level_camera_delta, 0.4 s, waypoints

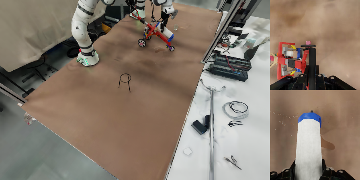R 264 652 1150, 4 100 -2, -46 0 -89, 51. L -28 524 1296, 17 92 -35, -85 32 41, 15. Camera 852, -1 82 57, 100 2 0

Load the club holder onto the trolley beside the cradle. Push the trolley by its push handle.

R495516502500500499460 L500500500500500500485
